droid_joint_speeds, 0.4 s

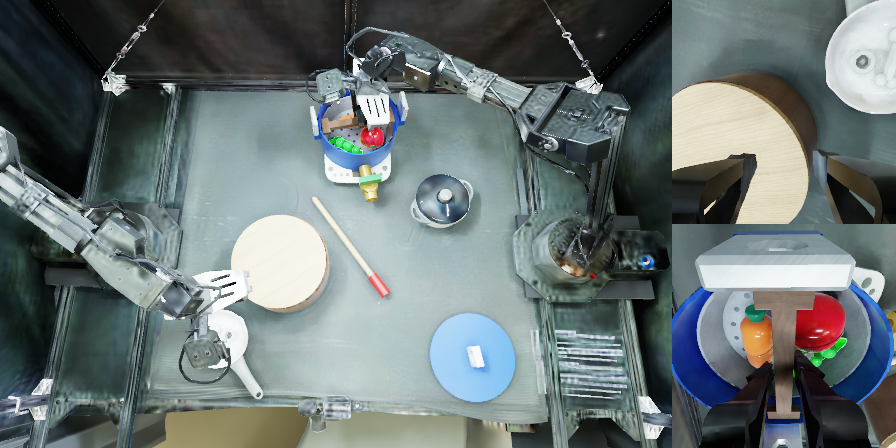R joints -37 27 -16 13 69 -51, 274 -27 109, -6 25 -97, -98 -20 1, 16. L joints -33 -18 35 14 62 35, -112 203 151, 7 -26 -96, -25 93 -27, 38. Camera -211 12 924, 29 1 -96, 2 -100 0

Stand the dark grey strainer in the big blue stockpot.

[0.00, 0.01, 0.03, 0.00, -0.04, -0.01, 1.00, 0.00, 0.00, 0.00, 0.00, 0.00, 0.00, 0.39]
